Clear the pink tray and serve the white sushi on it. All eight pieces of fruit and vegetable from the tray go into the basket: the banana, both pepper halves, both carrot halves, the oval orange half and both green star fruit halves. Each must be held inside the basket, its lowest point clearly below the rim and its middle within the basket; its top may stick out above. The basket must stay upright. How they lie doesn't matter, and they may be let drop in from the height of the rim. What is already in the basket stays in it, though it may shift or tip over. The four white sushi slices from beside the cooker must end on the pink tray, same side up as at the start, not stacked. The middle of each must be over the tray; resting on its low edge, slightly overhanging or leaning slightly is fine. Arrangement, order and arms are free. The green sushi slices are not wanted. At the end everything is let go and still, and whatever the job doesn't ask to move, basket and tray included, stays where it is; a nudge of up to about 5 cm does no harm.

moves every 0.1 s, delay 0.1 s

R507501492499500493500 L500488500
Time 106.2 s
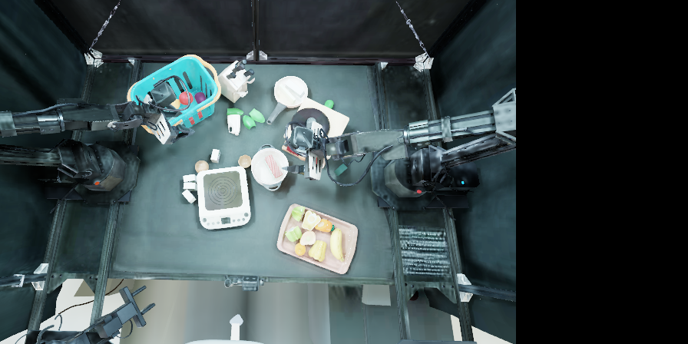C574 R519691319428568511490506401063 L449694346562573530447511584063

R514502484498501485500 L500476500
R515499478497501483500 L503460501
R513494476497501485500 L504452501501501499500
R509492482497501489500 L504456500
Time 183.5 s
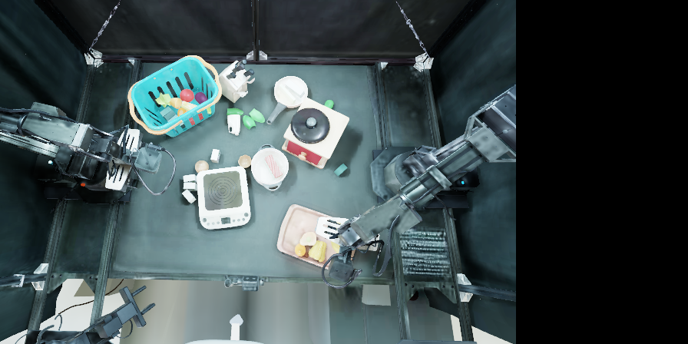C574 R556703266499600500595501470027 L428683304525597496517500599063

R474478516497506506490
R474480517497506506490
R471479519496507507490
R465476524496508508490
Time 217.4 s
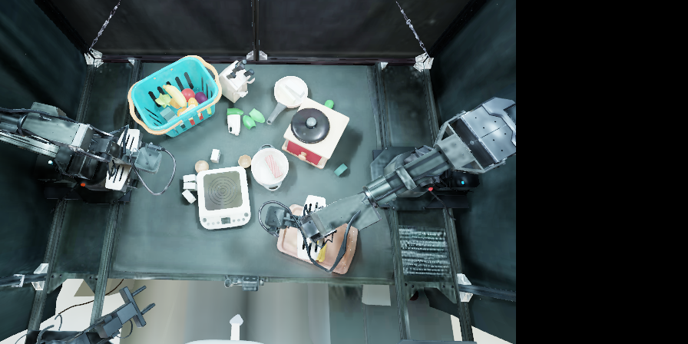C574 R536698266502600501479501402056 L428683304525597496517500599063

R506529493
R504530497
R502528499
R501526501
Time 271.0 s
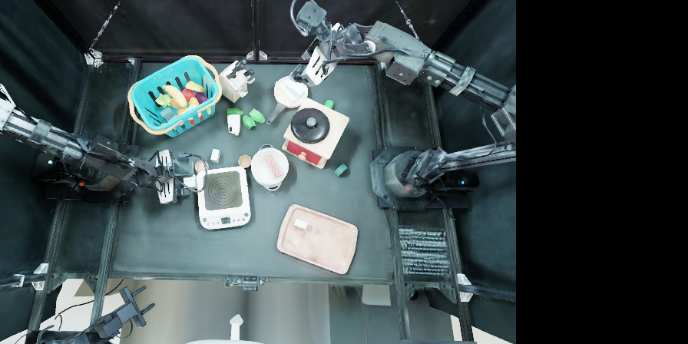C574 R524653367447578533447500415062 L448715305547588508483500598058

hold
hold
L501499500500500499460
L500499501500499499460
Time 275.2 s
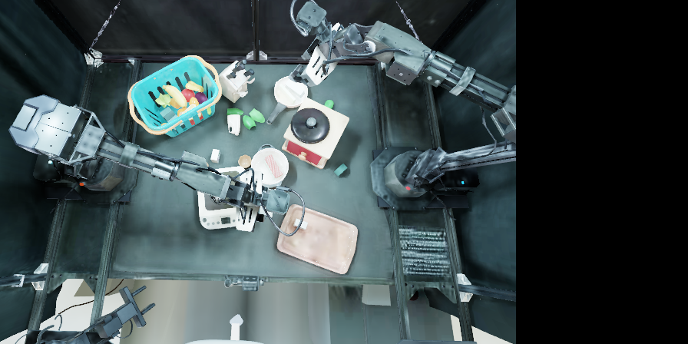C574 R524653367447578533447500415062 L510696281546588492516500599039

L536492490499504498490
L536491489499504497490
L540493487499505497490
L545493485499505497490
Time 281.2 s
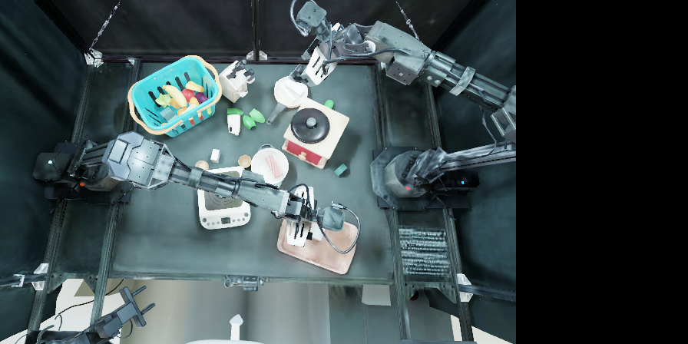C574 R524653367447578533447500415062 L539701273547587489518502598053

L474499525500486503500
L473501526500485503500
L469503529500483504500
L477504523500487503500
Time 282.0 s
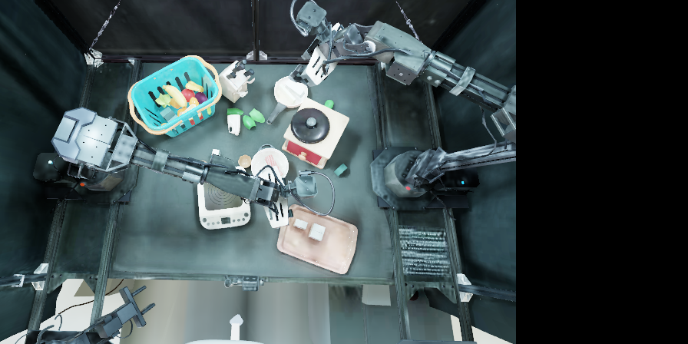C574 R524653367447578533447500415062 L522696287545589504479506598053

L465510532500479506495
L465510532501479506495
L465511531501479506494
L464512531501478506500
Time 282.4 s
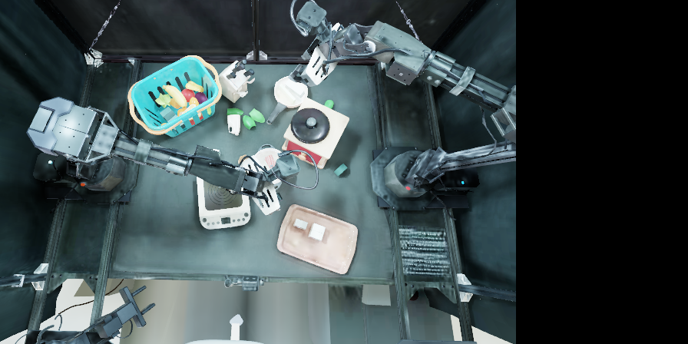C574 R524653367447578533447500415062 L512695296540591513454508589049

L464512531500479506495
L463513532500479507500
L463513532500478507495
L462514532500478507500
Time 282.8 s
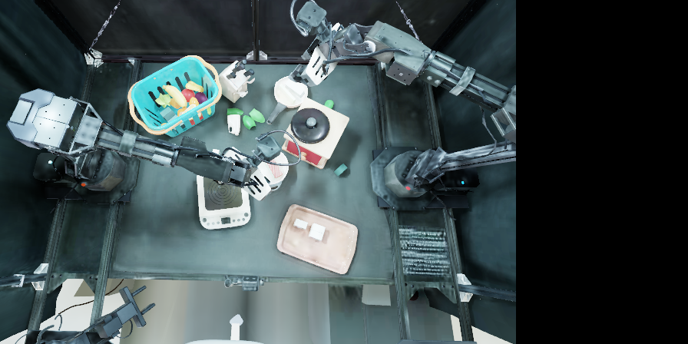C574 R524653367447578533447500415062 L501694305533592520432508573043

L461513532501479507500
L460513532500479507500
L459514533500479507500
L459514533500479507500
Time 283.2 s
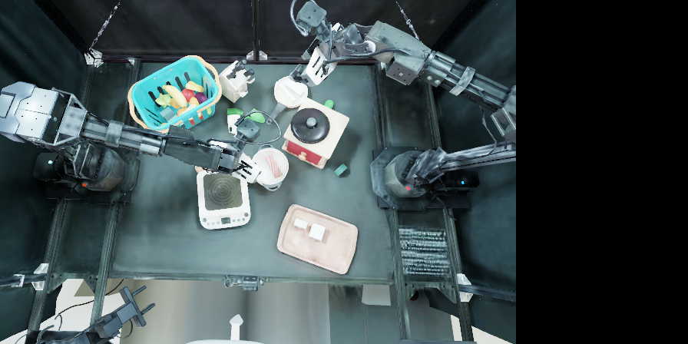C574 R524653367447578533447500415062 L490694314524594525415507553041

L468515525501485507500
L469515524501487507500
L468515523500488507500
L467514525500487507500
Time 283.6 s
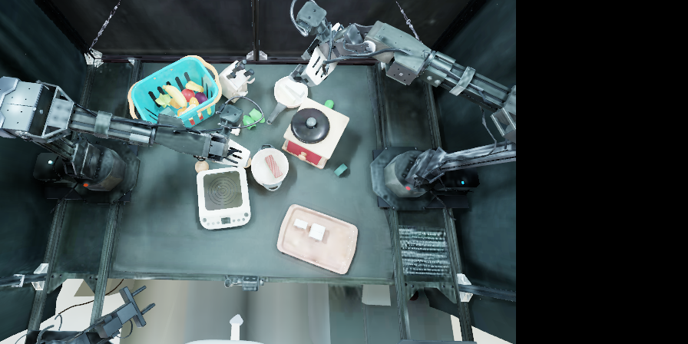C574 R524653367447578533447500415062 L482694322517595528407506536041

L473514519500490507500
L477515515501492506500
L478515513501494506500
L479515513500495506500
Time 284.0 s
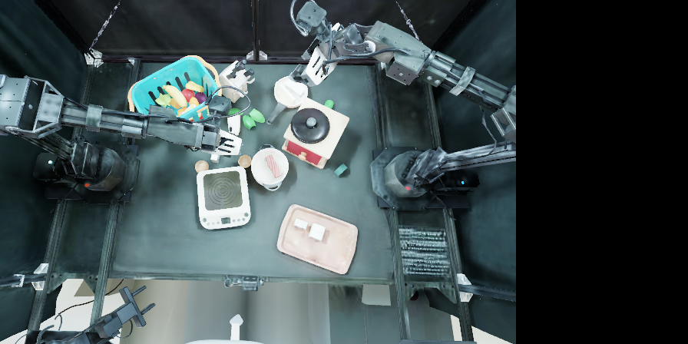C574 R524653367447578533447500415062 L475693327512595528403505525041

L481515512500495506500
L482515511501495506500
L483515509501496506500
L483515509500496506500
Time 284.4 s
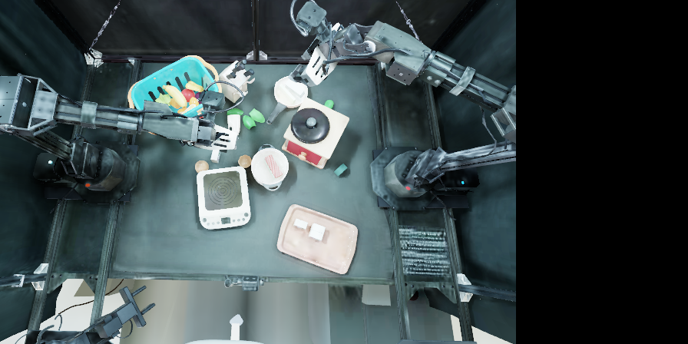C574 R524653367447578533447500415062 L472693330511595529402505520041

L483515509500496506500
L485515508500497506500
L487515506500498506500
L488515504501499506500
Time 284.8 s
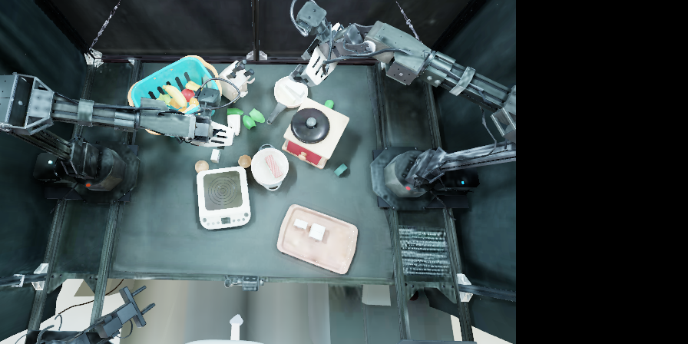C574 R524653367447578533447500415062 L470693332510595529402505518041

L489515503501499506500
L490515503501499506500
L490516502500499506500
L490516502500499506500
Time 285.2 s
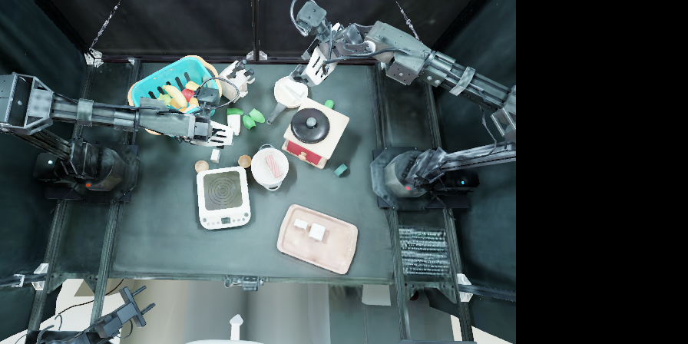C574 R524653367447578533447500415062 L469693332509595529402504517041

L492514502500499506500
L495511502500500504500
L497507502
L498504501
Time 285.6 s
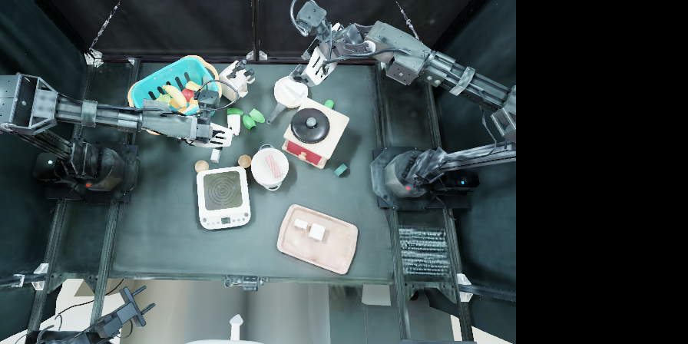C574 R524653367447578533447500415062 L467696332505596529401500516041

hold
hold
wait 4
L499503486
L497507471
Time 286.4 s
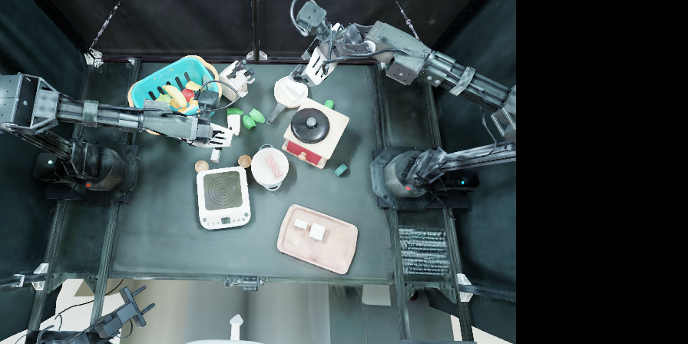C574 R524653367447578533447500415062 L467697332504596529401500516041

L498507472
L499518481
L500526493
L500524496
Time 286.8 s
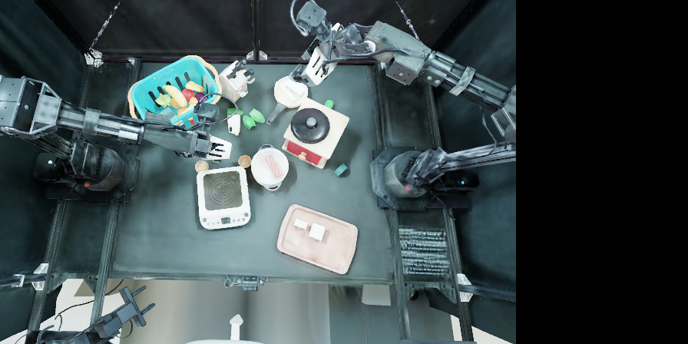C574 R524653367447578533447500415062 L466702325504596529401499517041

L500521499
L500519501
L500517502
L500514503
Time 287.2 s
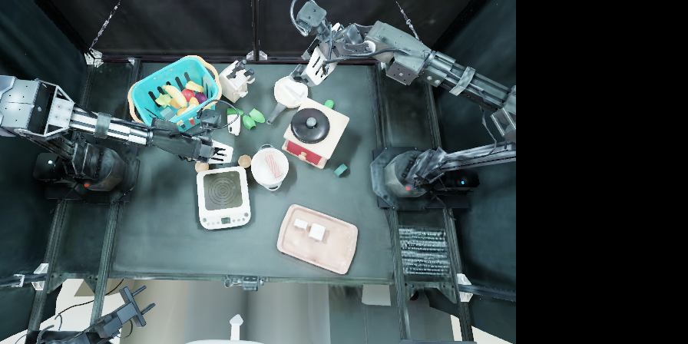C574 R524653367447578533447500415062 L467709325505596529402499518041

L500511504
L499510504
L500509503
L499509503
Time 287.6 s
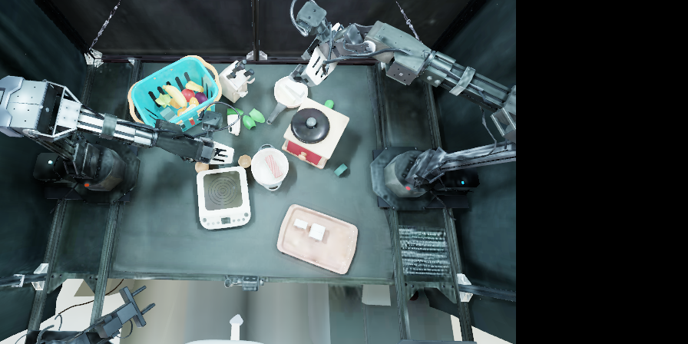C574 R524653367447578533447500415062 L467713326505596529402499518041

L499508503
L499506503
L499503502
L499502501
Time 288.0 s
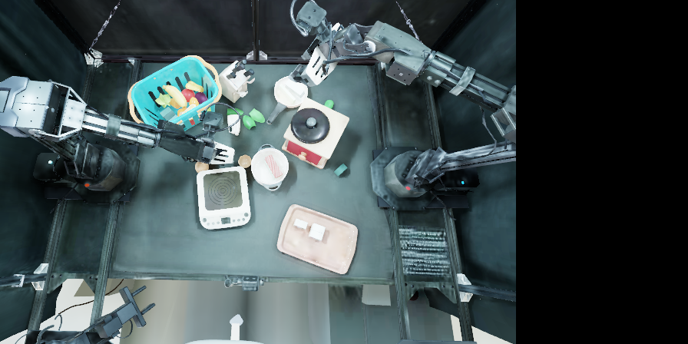C574 R524653367447578533447500415062 L467715327505596529402499518041

hold
hold
L499500500500498500460
L499500500500499500460
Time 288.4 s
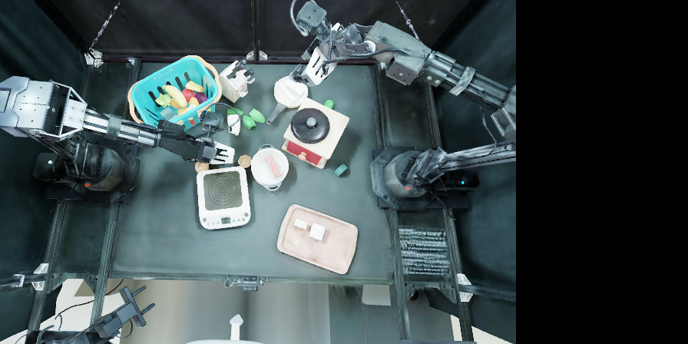C574 R524653367447578533447500415062 L467716327505596529402500517034

L500500500500499500474
L499500500500500500482
L500500500500500500482
L500500500500500500482
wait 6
L500487500
L500474500
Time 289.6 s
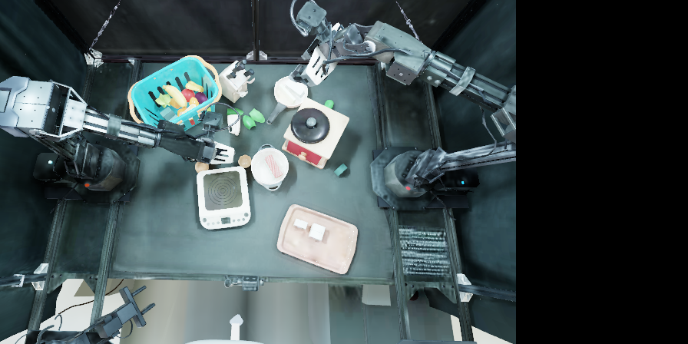C574 R524653367447578533447500415062 L467716327504596529401499517019

L507457494500504499490
L517446487500508497490
L526453478500513496490
L531464470499516497490
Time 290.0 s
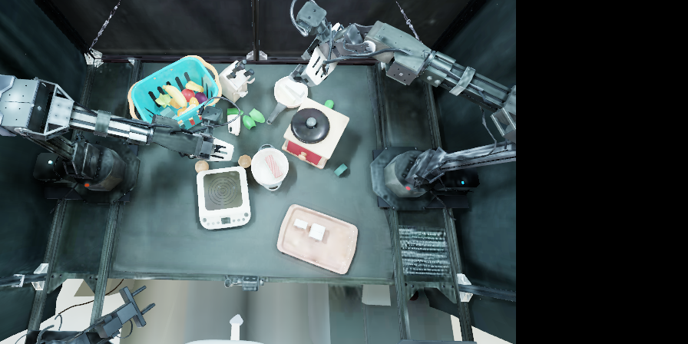C574 R524653367447578533447500415062 L467705326503596529402496522019

L530474471499516497490
L530480470499517497490
L532486468499519498490
L526489474499516498490
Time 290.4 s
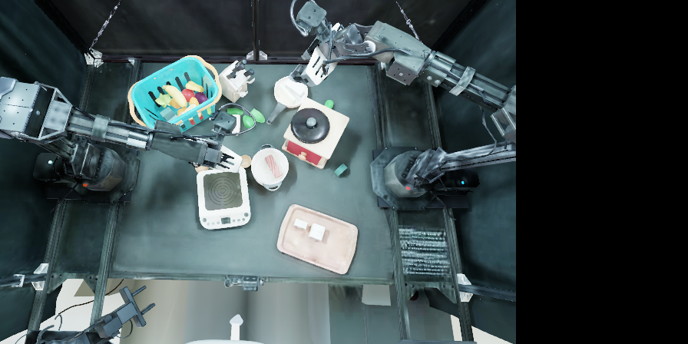C574 R524653367447578533447500415062 L476698317510596528409498540019

L527490473499517498490
L530490470499520498490
L534489465499523497490
L534490463499524497490
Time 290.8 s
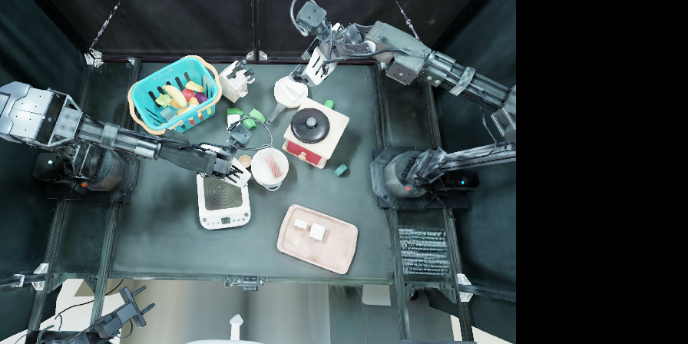C574 R524653367447578533447500415062 L484696309515596524420497560019

L533491464499524498490
L533491465499524498490
L533491465498524497490
L532492464498524497490
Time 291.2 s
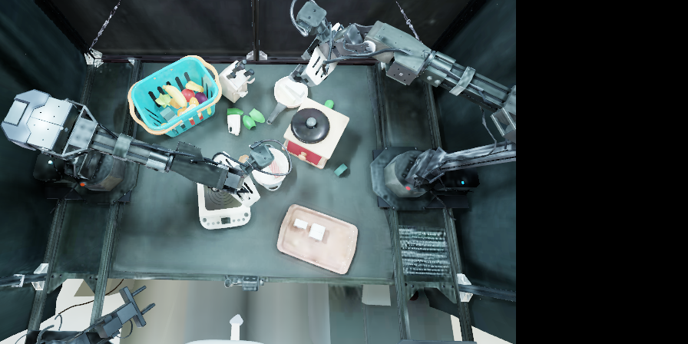C574 R524653367447578533447500415062 L493696299521596519441497580019

L533492464498523497490
L533491463498524497490
L533491463498524496490
L533491463498524496490
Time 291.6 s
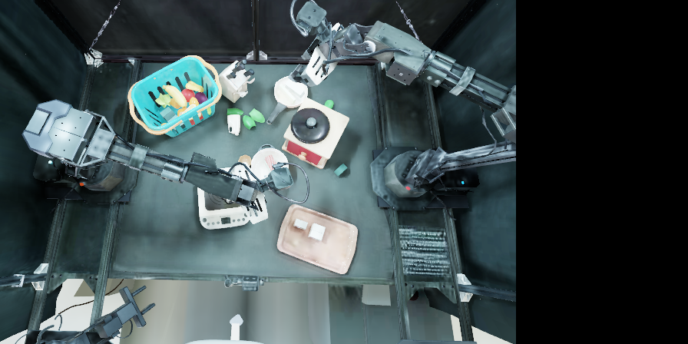C574 R524653367447578533447500415062 L503696289525596512466497594019

L533491461497524496490
L534491460497523497490
L534492460497523497490
L534493460498522497490
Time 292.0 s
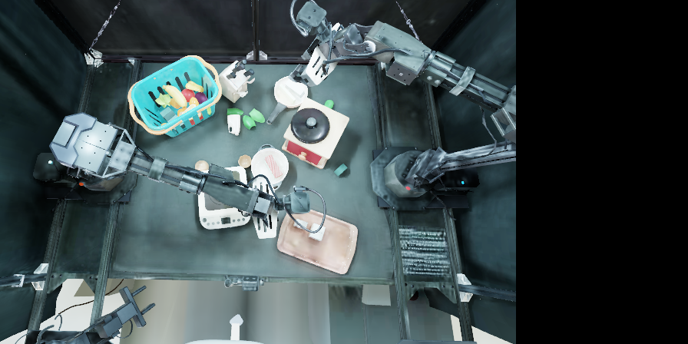C574 R524653367447578533447500415062 L513698279527596503494498600019

L525491469498516496490
L524493469497515496490
L527495466497516496490
L525495467497515497490
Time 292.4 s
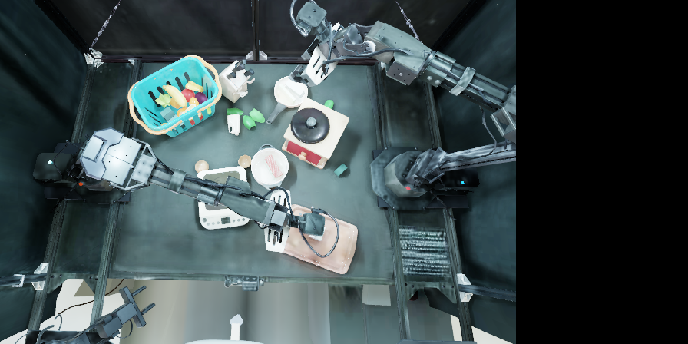C574 R524653367447578533447500415062 L521701270526596497515499599019

L522500470498514496490
L519503473498512496490
L516503477497510496490
L511501483497506496490
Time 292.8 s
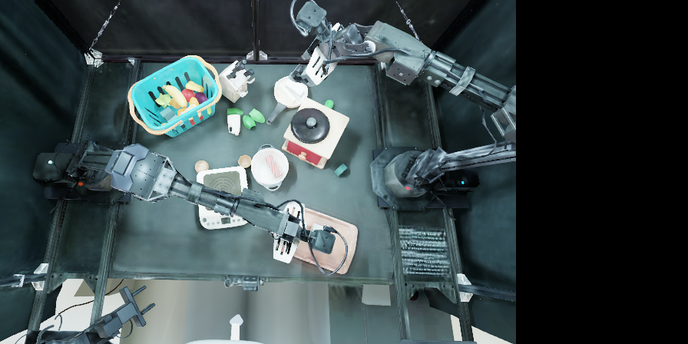C574 R524653367447578533447500415062 L527707264525597493530499596019

L508499487497503496490
L507498490497502496490
L504497489498502496490
L504493491498502496490
